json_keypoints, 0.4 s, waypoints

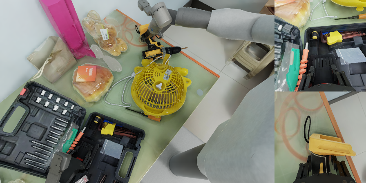R 546 -314 35, 36 -19 -91, -35 -93 6, 44. L 371 286 67, 27 -78 -57, -94 -33 0, 40. Camera 175 201 758, 27 -31 -91, -76 -65 0
{"right": {"points": [502.8, -290.5, 144.8, 556.9, -283.6, 33.2, 534.2, -343.4, 36.9]}, "left": {"points": [338.5, 379.4, 134.9, 342.4, 276.3, 66.6, 399.3, 296.0, 66.7]}}

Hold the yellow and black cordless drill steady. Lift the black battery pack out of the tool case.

{"right": {"points": [500.8, -301.0, 202.8, 557.4, -307.9, 96.7, 551.9, -327.2, 96.9]}, "left": {"points": [346.4, 361.7, 199.2, 360.6, 281.3, 110.7, 380.1, 284.6, 113.1]}}
